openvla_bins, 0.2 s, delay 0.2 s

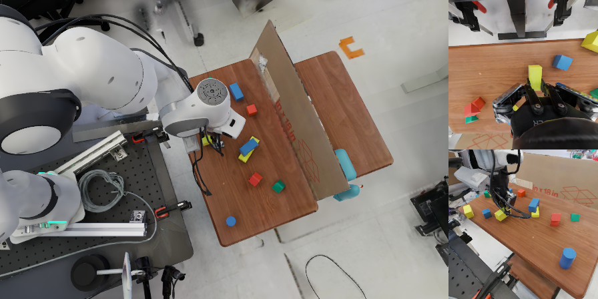R -35 -43 1041, -2 27 96, -31 -92 25, 29. Camera 1029, 0 -25 -97

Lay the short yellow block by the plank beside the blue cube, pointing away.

128 128 128 128 128 128 0
